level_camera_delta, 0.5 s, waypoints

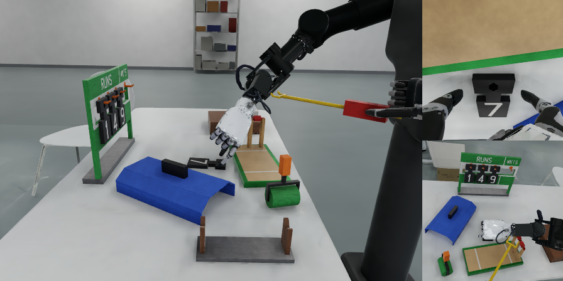R 33 348 778, -45 89 4, -9 0 -100, 66, tips 0 87 197, 0 180 206, -11 117 143, -31 122 144, -48 130 145. L 347 178 655, -69 43 59, 68 9 73, 20, tips 26 108 197, 28 159 206, 31 119 145, 49 121 142, 66 128 140. Camera 370, 1 36 93, 100 -1 0

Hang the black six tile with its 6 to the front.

R503513498500500500459t500508500i499491500r500500500 L500500500500500500480t500500500i500500500l500500500
